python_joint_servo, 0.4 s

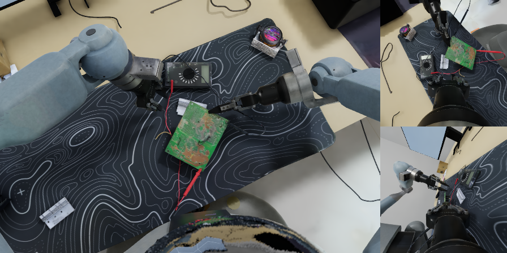R joints -7 41 -72 70 97 -24 -60, 353 -69 84, -11 97 -24, 28 -20 -94, 2. L joints 3 -52 49 -92 -1 29 64, 396 45 61, -11 -32 -94, -95 32 0, 32. Camera 118 13 1028, 21 -3 -98, -13 -99 0
right.servo_j([-0.126, 0.714, -1.260, 1.224, 1.692, -0.423, -1.041])
right.gripper.move(0.002)
left.servo_j([0.045, -0.906, 0.860, -1.607, -0.026, 0.507, 1.125])
left.gripper.move(0.032)

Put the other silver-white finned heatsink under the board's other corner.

right.servo_j([-0.100, 0.718, -1.305, 1.224, 1.716, -0.407, -1.043])
right.gripper.move(0.000)
left.servo_j([0.146, -0.738, 0.796, -1.768, -0.051, 0.569, 1.053])
left.gripper.move(0.033)
